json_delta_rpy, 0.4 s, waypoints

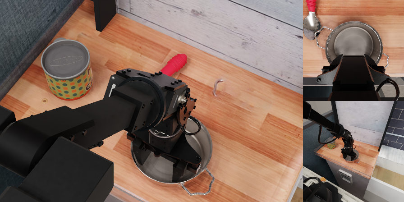R 256 16 24, -2 0 -100, 4 -100 0, 46. Camera 9 -121 624, 45 28 -85, 53 -85 0

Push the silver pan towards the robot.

{"arm": {"position": {"x": -22.8, "y": 11.6, "z": 6.8}, "rotation": {"roll": 0.1, "pitch": -0.4, "yaw": 4.8}, "grip": 0.83}}
